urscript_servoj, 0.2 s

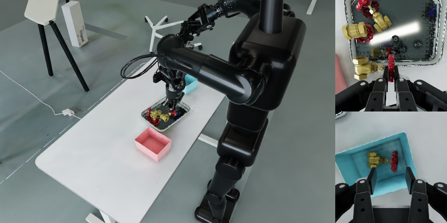R joints 84 -26 -31 54 -98 31 31, 442 -254 106, 13 14 -98, 80 -59 2, 48. L joints -100 0 36 -82 11 -19 31, 331 56 102, 9 -7 -99, -29 -95 4, 11. Camera -94 826 956, 36 -61 -70, -87 -49 -2
servoj([1.4599, -0.4530, -0.5440, 0.9442, -1.7169, 0.5394, 0.5474]) # right
rq_move(116) # right
servoj([-1.7432, 0.0009, 0.6339, -1.4291, 0.1955, -0.3377, 0.5456]) # left
rq_move(221) # left

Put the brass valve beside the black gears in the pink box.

servoj([1.4840, -0.4963, -0.4488, 1.1593, -1.5517, 0.6180, 0.2863]) # right
servoj([-1.8306, 0.2243, 0.7082, -1.6267, 0.5041, -0.4412, 0.3570]) # left
rq_move(255) # left
